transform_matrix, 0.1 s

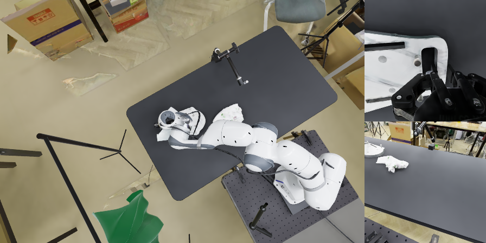R 622 518 21, 14 8 -99, 33 93 13, 23. Camera 329 530 1300, 20 -10 -97, -45 -89 0
matrix: -0.933 0.334 0.137 0.622 0.347 0.934 0.085 0.518 -0.099 0.126 -0.987 0.021; gripper: 0.023

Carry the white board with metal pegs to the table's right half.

matrix: -0.916 0.399 0.036 0.576 0.400 0.916 0.025 0.505 -0.023 0.038 -0.999 0.016; gripper: 0.000
